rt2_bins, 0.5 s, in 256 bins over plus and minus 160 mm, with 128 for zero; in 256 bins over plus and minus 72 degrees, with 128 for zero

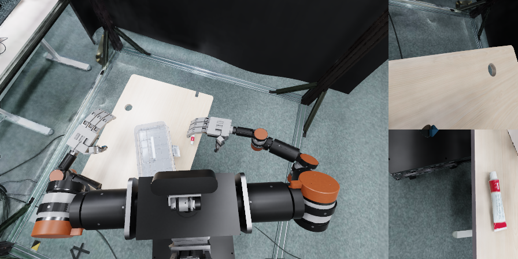R 333 -121 93, -17 0 -98, -76 -63 14, 141, tips -101 -33 150, -164 -200 127, -134 -218 126, -104 -235 124. L 380 473 124, 29 2 -96, 96 -4 29, 144, tips -104 36 147, -157 205 127, -127 221 126, -95 235 127. Camera -9 -26 1222, 35 -1 -94, -4 -100 -1

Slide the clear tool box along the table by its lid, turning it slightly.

0 103 146 133 138 121 158 1 129 128 128 128 128 128 128 128 128 129 129 129 128 128 128 128 128 128 1 128 128 128 128 128 128 128 128 128 128 128 128
